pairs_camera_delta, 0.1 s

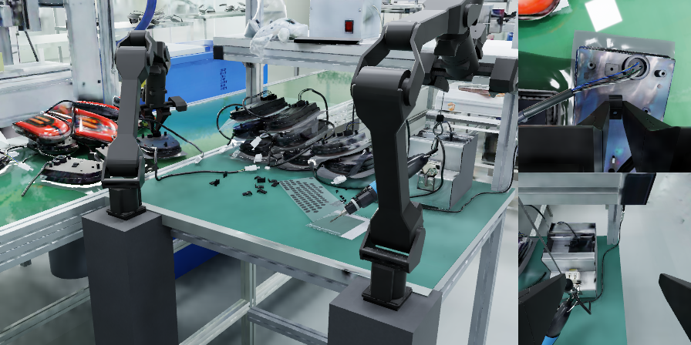R 414 -162 1091, 46 38 80, 81 19 -56, 85. L -317 -132 1677, -12 86 50, 84 -18 51, 10. Camera 489, 0 -95 -32

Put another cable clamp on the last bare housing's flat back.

R: rotation rx=+0.0 ry=+0.0 rz=-0.1 | L: position x=+1 y=+4 z=+1 rotation rx=+0.1 ry=+0.1 rz=+0.2 grip=-4
